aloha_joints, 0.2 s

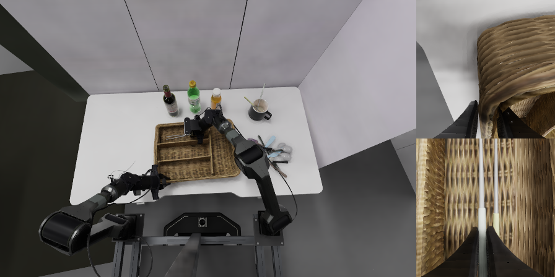R joints 30 141 -110 30 56 -82, 411 27 37, -4 48 -88, 100 9 0, 6. L joints -21 81 -19 -68 28 -52, 175 140 68, 15 -52 -84, 99 7 13, 17. Camera 29 -39 1012, 35 -1 -94, -2 -100 1
[-0.375, 1.407, -0.340, -1.181, 0.491, -0.901, 0.17, 0.522, 2.463, -1.920, 0.519, 0.979, -1.431, 0.06]

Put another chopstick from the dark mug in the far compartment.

[-0.375, 1.407, -0.340, -1.181, 0.491, -0.901, 0.08, 0.522, 2.463, -1.920, 0.519, 0.979, -1.428, 0.20]
